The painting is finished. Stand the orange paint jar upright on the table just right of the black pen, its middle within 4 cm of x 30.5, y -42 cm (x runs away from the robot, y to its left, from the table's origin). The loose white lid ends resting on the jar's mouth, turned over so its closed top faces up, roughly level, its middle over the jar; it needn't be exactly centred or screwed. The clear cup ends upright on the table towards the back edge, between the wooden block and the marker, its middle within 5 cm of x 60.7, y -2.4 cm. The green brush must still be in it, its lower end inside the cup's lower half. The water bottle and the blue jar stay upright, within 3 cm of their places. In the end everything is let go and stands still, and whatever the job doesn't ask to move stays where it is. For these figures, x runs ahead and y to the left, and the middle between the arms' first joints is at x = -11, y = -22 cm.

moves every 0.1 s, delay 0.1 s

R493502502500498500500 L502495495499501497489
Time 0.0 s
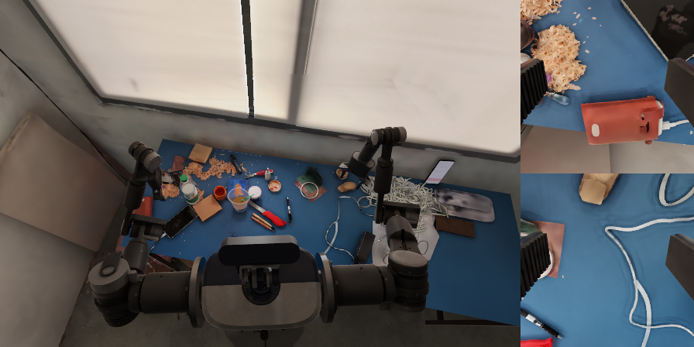C563 R594791388498600497576499434075e614767343 L389792380498600497502497400075e370767334

R484502503500496500500 L503491488498502494490
R467504506501493500500 L511483480498503489471
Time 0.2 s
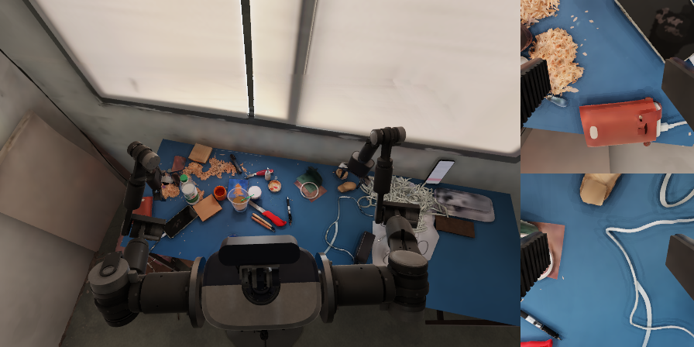C563 R593792388499600496576499435075e613767343 L390791379501600496501496400068e370767334

R453507510501489501500 L519477474498504485480
R444510511501487501500e477495508 L533482478498504486479e509502503
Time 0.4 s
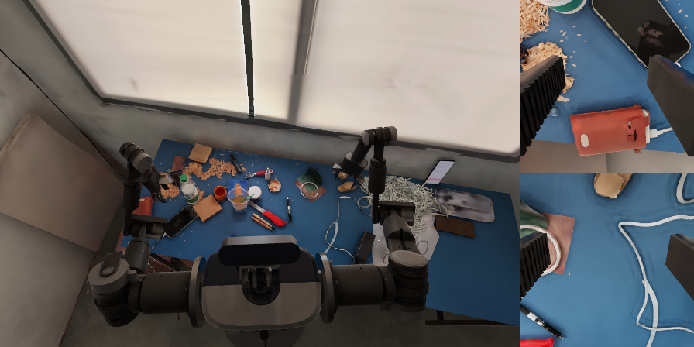C563 R586794390499600497580499439075e609767343 L393787374510599494499494400048e372767334

R439510511501486500500e475493509 L544488483498503488495e510502502
R440510511500486500500 L550495486498504491500
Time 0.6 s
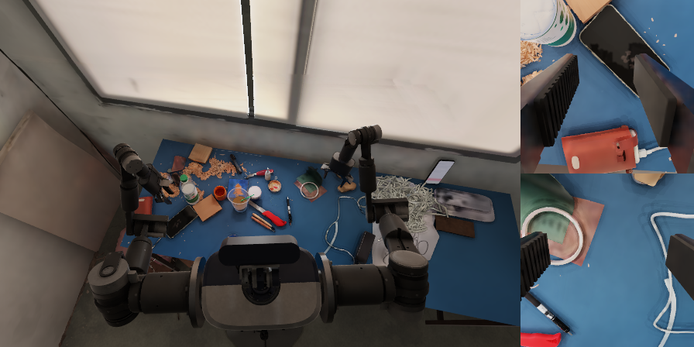C563 R574797392499600498585499447075e604767345 L401783369520598492497492400037e375768335

R438509511500486500500 L557499490499504493500
R437509511501486500500 L560501491499503493500e521505500
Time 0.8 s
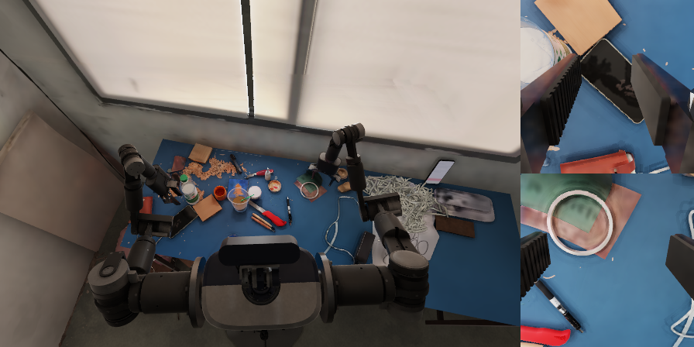C563 R562799395500600498589499455075e597766346 L412782368526596491495492400035e380769336

R437509511501486501500 L560502491499503493500e516504499
R437510511501486501500 L555505494499503495500
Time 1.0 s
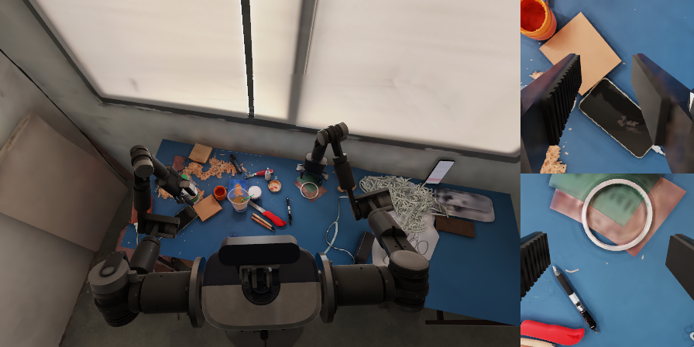C563 R549802397500600498593499464075e589764347 L426781367531594490492492401035e385769336

R437509511501486500500 L557507498499503495500
R439509509500486500500 L558510502498503495500
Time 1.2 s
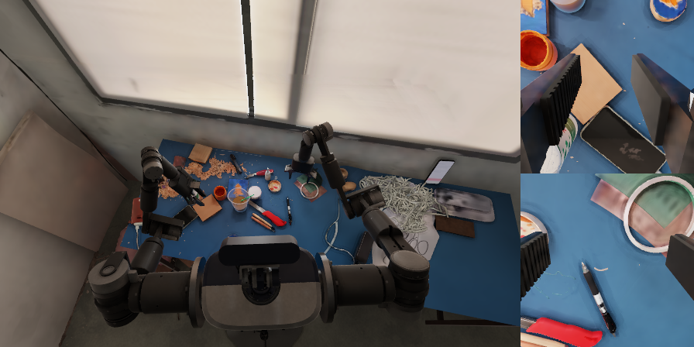C563 R537805400500600499596499474075e582762348 L438782367535593490490493401035e390770336

R440509510500486501500 L557513505498502496500e519501499
R452511507500490501500 L552513506499502496500e514499500
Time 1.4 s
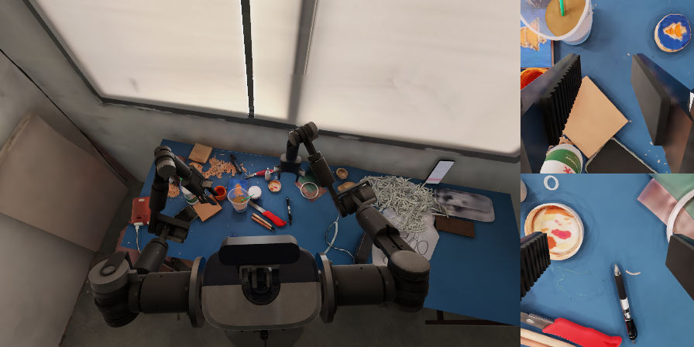C563 R525808402501600499599499484075e574758349 L450784368539592489490492401035e395771336

R464513504501493500500 L546512506499502497500
R479510502500495500500 L532509503
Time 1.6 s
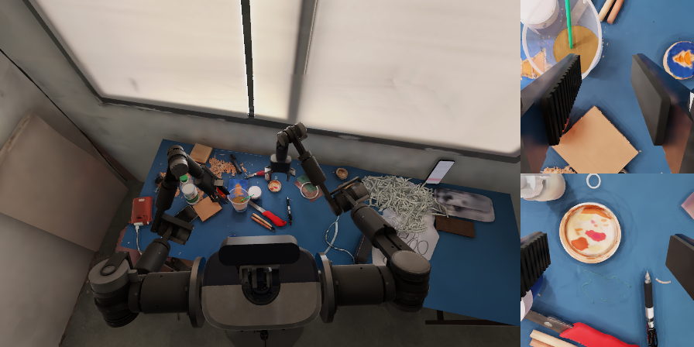C563 R516812404500600500599500490075e568755349 L461787370541590488489492401035e399770336

R492507499e502495503 L520506500499502499500
R497502499e506497503 L509503500e495498502
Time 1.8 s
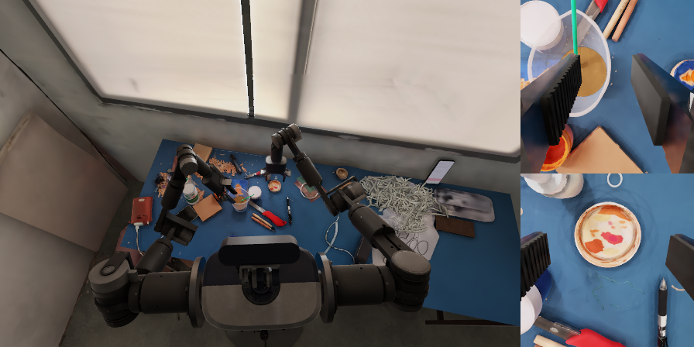C563 R512814403500600499600500493075e565754349 L468788371542590487488491401035e401770337

Le491499502
R498497501 L497501500
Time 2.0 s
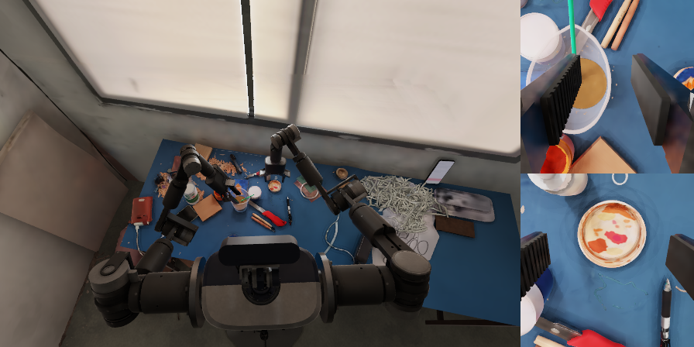C563 R512815403500600499600500494075e566754350 L470789371543589486486491401035e402770337

R498497500 L498501499
R498497500 L498501499
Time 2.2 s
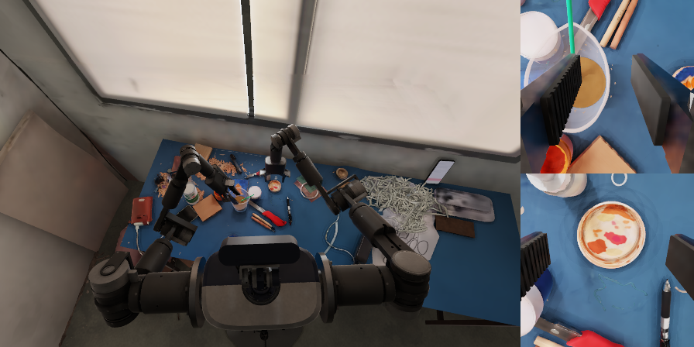C563 R512815403500600499600500493075e566754350 L470789371543589486486491401035e401770337

R498498500
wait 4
R501504499 L500505500500500500495
R501508498 L501509499500501500495
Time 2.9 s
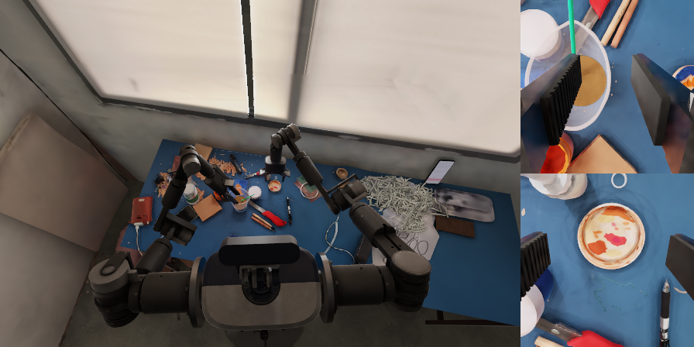C563 R512815404500600500600500493075e566754350 L470789371543589486486491401035e401770337

R501516497 L500518498500502500490
R501522496 L500525498500502500494e486508491
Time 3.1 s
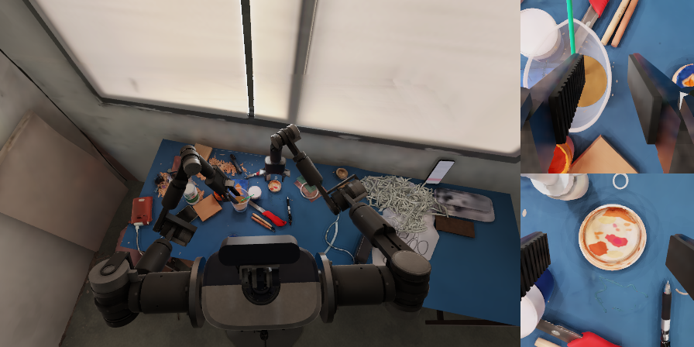C563 R511816404500600500600500494075e566754349 L470791371543589486485491401029e400771336

R502522495 L499524497e485508492
R502520496e509507498 L496522497
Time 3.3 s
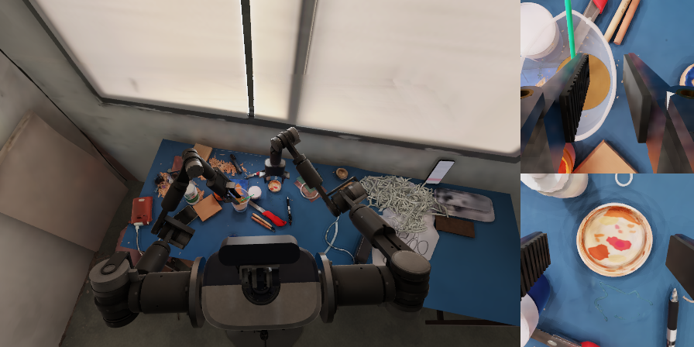C563 R511820403500600501600500494075e567756348 L470796371543589486484492402024e398772334

R501516498e508503500 L498515498
R503511500 L499509498
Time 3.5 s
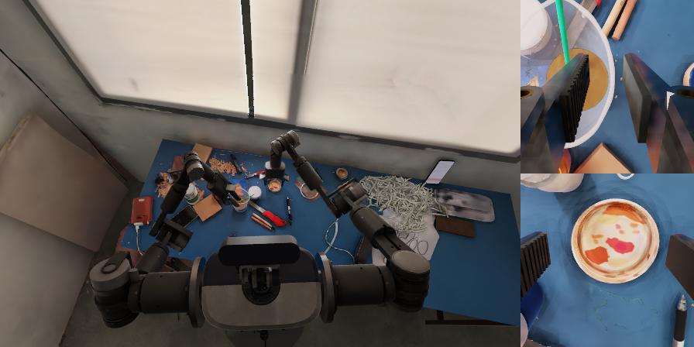C563 R511824402500600500600500494075e568758348 L470800370542589485484491402024e396774333

R501507500 L500504499
R500505499
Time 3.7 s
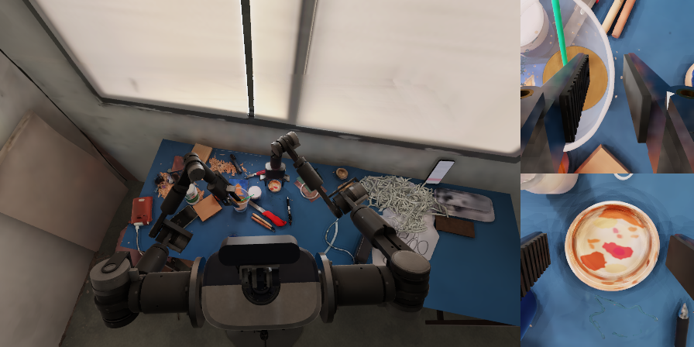C563 R512826403500600500600500494075e569758348 L470801370542589485484491402024e396775332

R500502499500500500495 L500500500500500500495e493498502
R500501500500500500495 L500500500500500500495e493498502
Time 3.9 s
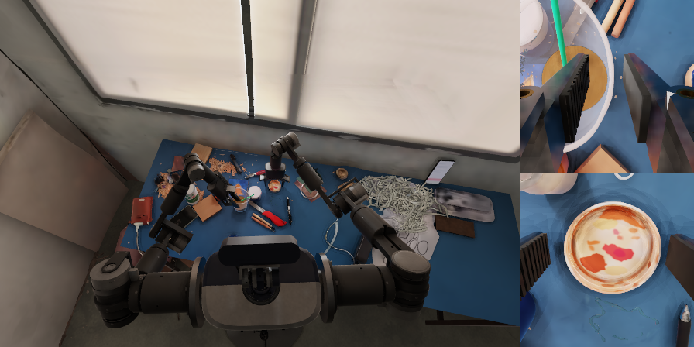C563 R512827403500600500600500494075e569758348 L470802370542589485484491402024e395775332

R500501500500500500490 L498501501500500500490
R500500500500500500490e505498502 L500500500500500500490
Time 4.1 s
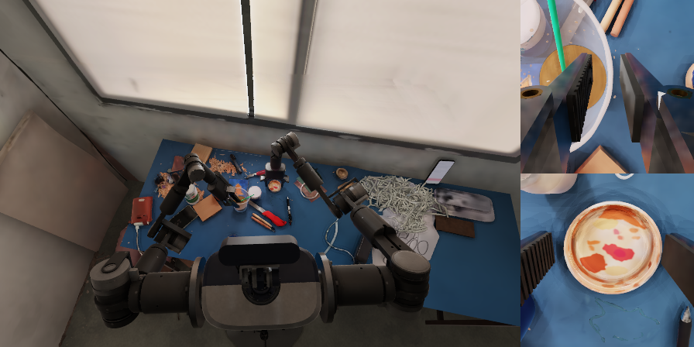C563 R512827403500600500600500494069e569758348 L470802370542589485484491402018e394775332

R500500500500500500490e505498503 L501500499500500500491
R502500501500500500490 L501500500500500500494
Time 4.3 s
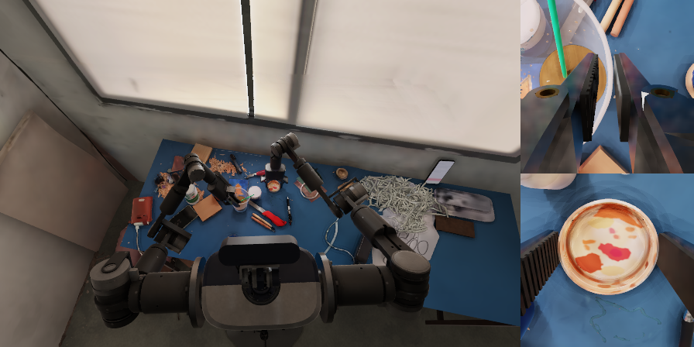C563 R512827402500600500600500494064e569758348 L470802370542589485484491402009e394775332

R500500500500500500495 L500500500500500500495
R500501500500500500495 L500500500500500500495
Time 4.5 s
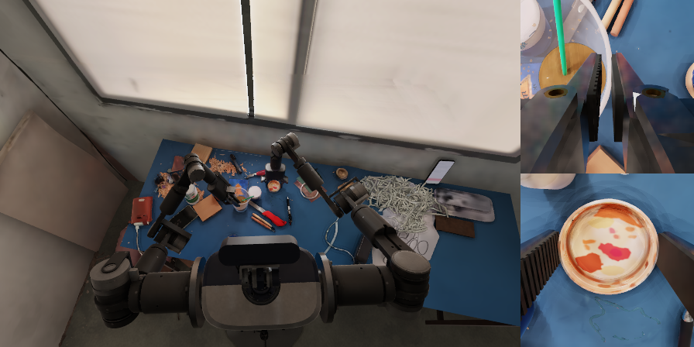C563 R512827402500600500600500494063e570758348 L470803370542589485484491402006e394775332

R499500500500500500495 L500500500500500500495
R500500499500500500505 L500500500500500500495
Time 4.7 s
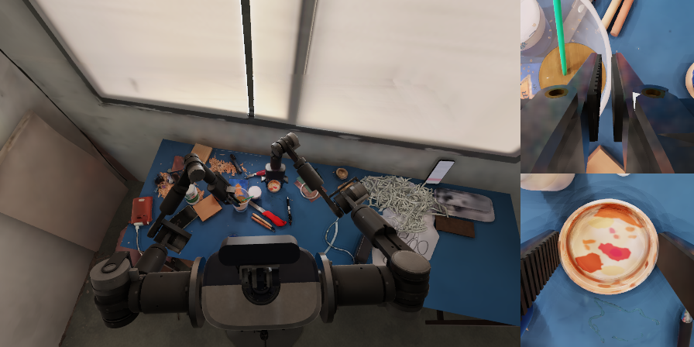C563 R512827402500600500600500494063e570758348 L470803370542589485484491402006e394775332

L500500500500500500505
hold
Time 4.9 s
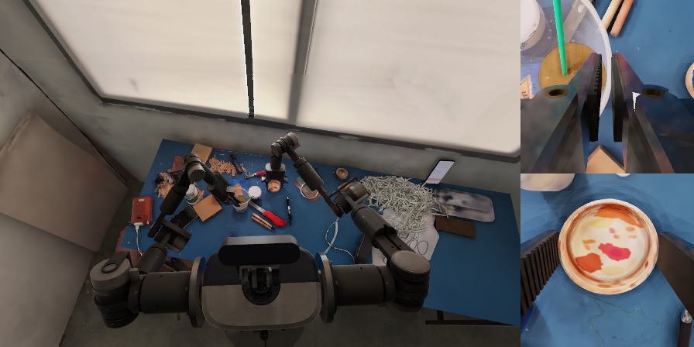C563 R512827402500600500600500494063e570758348 L470803370542589485484491402006e394774332

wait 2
R500498500 L500497500
R500495500 L500494500
R500486500 L499487503500499500500
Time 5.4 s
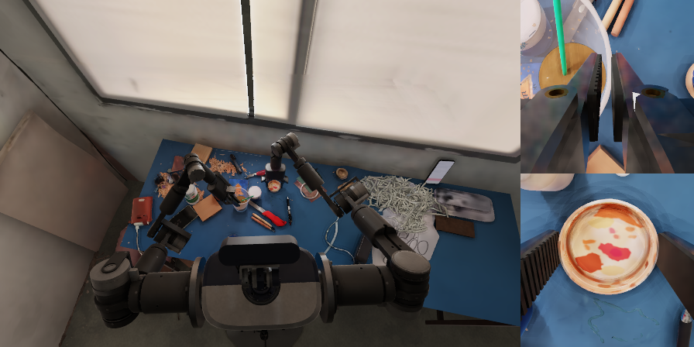C563 R512827402500600500600500494063e570758348 L470802370542589485484491402006e394774332

R499477501 L499481506500498500500
R501468502501499502500 L497475516501495500500
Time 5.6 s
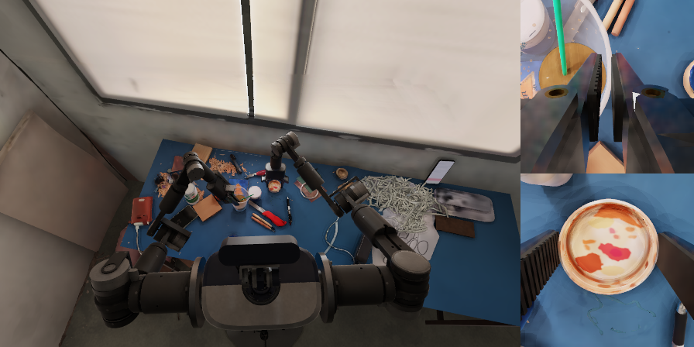C563 R512824402501600500600499494063e570757349 L469800371542590485486490401006e394773334

R502462501502498503500 L496472523501492499500
R511465502504495508500 L493473533501489499500
